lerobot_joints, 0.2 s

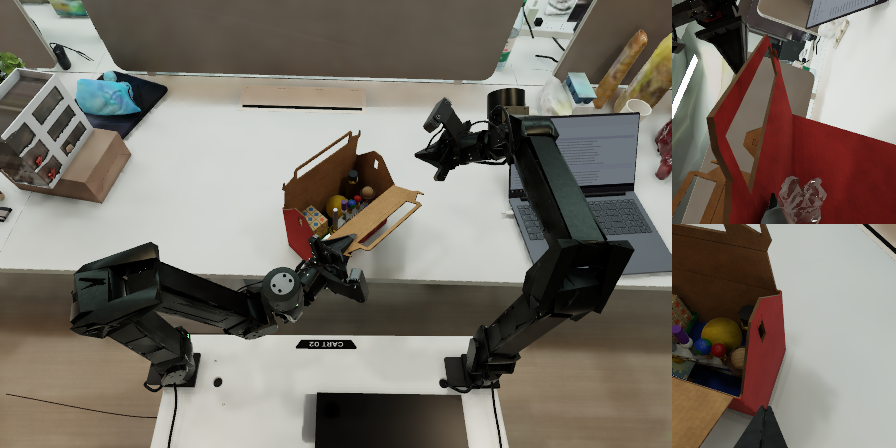R joints 0 90 84 -51 -45 -46, 380 -182 244, 37 71 -60, 87 -49 -3, 0. L joints -72 87 24 67 -31 76, 207 -37 191, 75 -66 3, -17 -24 -96, 8. Camera -177 4 869, 53 -1 -85, 0 -100 2
{"right_j1.pos": 0.3, "right_j2.pos": 89.6, "right_j3.pos": 84.2, "right_j4.pos": -50.8, "right_j5.pos": -45.1, "right_j6.pos": -46.2, "right_grip.pos": 0, "left_j1.pos": -71.7, "left_j2.pos": 87.5, "left_j3.pos": 23.5, "left_j4.pos": 67.0, "left_j5.pos": -31.1, "left_j6.pos": 76.2, "left_grip.pos": 9}

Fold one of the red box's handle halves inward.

{"right_j1.pos": -2.0, "right_j2.pos": 100.5, "right_j3.pos": 89.2, "right_j4.pos": -49.7, "right_j5.pos": -58.0, "right_j6.pos": -59.1, "right_grip.pos": 0, "left_j1.pos": -72.3, "left_j2.pos": 81.7, "left_j3.pos": 28.3, "left_j4.pos": 48.9, "left_j5.pos": -33.8, "left_j6.pos": 54.2, "left_grip.pos": 7}
